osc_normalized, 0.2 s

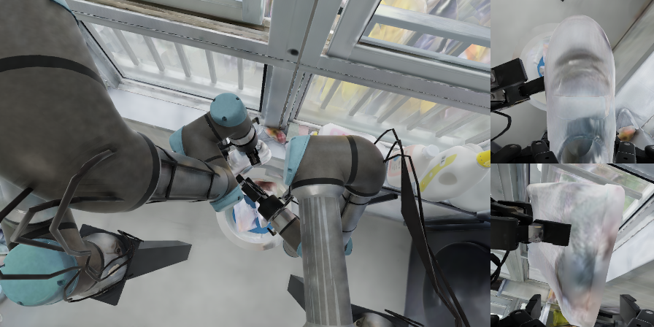R 347 69 211, 53 84 -14, 19 -27 -94, 88. L 428 52 250, 5 -21 -98, 80 59 -9, 60. Camera 155 3 1097, 26 7 -96, 27 -96 0

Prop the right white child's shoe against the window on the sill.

[-0.014, -0.015, 0.013, 0.000, 0.000, 0.000, -0.99, 0.000, 0.000, 0.000, 0.000, 0.000, 0.000, 0.55]
